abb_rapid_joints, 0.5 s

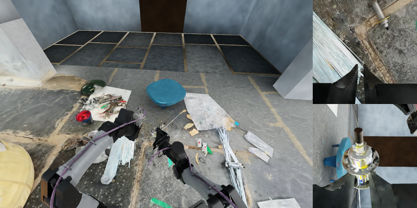R joints 28 76 29 46 -17 -91, 359 -44 243, 71 70 -2, 2 2 100, 22. L joints -23 90 82 -45 8 10, 348 79 208, 49 -37 -79, -60 -80 0, 8. Camera -44 -53 876, 70 2 -71, 3 -100 0
T_ROB_R: MoveAbsJ [27.9,75.9,28.8,45.8,-16.8,-90.7], vmax, fine, tool0;
T_ROB_R: g_MoveTo 21.9;
T_ROB_L: MoveAbsJ [-23.2,89.5,82.1,-45.5,8.3,10.3], vmax, fine, tool0;
T_ROB_L: g_MoveTo 8.4;

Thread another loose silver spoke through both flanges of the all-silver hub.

T_ROB_R: MoveAbsJ [27.9,83.8,23.7,62.8,-16.7,-87.9], vmax, fine, tool0;
T_ROB_R: g_MoveTo 0.0;
T_ROB_L: MoveAbsJ [-15.0,98.2,81.9,-42.4,9.3,11.5], vmax, fine, tool0;
T_ROB_L: g_MoveTo 8.0;
